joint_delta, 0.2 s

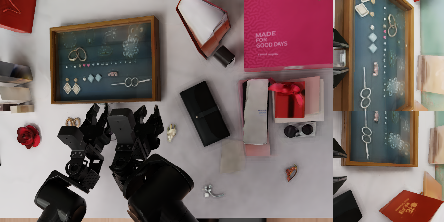R joints 19 -1 43 -115 -28 45 -57, 293 42 116, 64 2 -77, 4 -100 0, 28. L joints 38 22 -16 -104 20 2 23, 299 223 48, 84 3 -54, 4 -100 0, 30. Camera 309 -216 876, -2 27 -96, 1 -96 -27

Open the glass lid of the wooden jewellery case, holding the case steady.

R500500500500500500500499 L520534531348556652543470
